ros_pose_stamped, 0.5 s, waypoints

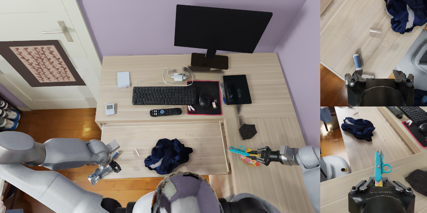R 288 -409 143, 28 59 -76, 93 -38 4, 18. L 281 283 97, 7 -11 -99, -81 -59 1, 82. Camera -9 42 1314, 46 0 -89, -4 -100 -1
right_pose: {position: {x: 0.2883, y: -0.4091, z: 0.1429}, orientation: {x: -0.774, y: -0.529, z: -0.300, w: 0.178}}
right_gripper: {position: 0.0176}
left_pose: {position: {x: 0.2807, y: 0.2830, z: 0.0973}, orientation: {x: 0.889, y: -0.453, z: 0.055, w: 0.033}}
left_gripper: {position: 0.0821}

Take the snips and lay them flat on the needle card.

right_pose: {position: {x: 0.2643, y: -0.4632, z: 0.1252}, orientation: {x: -0.809, y: -0.452, z: -0.331, w: 0.176}}
right_gripper: {position: 0.0031}
left_pose: {position: {x: 0.2584, y: 0.3557, z: 0.0846}, orientation: {x: 0.898, y: -0.439, z: 0.014, w: 0.012}}
left_gripper: {position: 0.0825}
